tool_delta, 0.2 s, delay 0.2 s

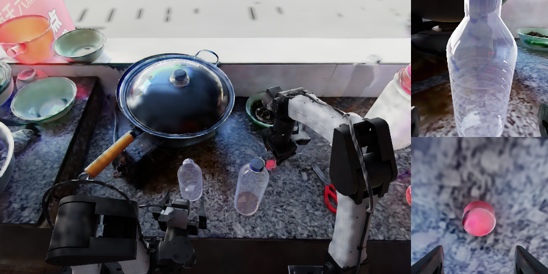R 216 721 472, 1 100 -2, 35 -2 -94, 57. L -68 698 310, 14 8 99, 99 -3 -14, 97. Camera 791, -1 80 61, 100 1 0

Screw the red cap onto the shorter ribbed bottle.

R500499523501499500499 L494504557519500502501
